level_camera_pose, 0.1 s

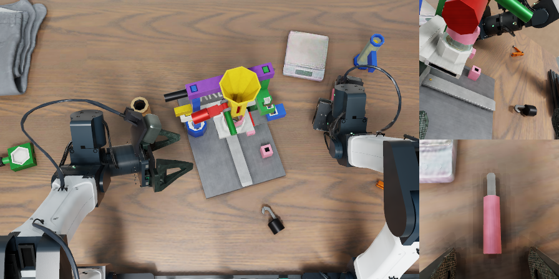R 301 910 397, 15 73 67, 98 -1 -20, 54. L -58 774 241, 94 25 22, 32 -49 -81, 90. Camera 925, 0 95 33, 100 0 0
R575727349515573567598499480054 L485694310594525522532451419090

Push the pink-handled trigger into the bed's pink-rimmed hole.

R576726354513571569598501480055 L485693310594525522532450419091
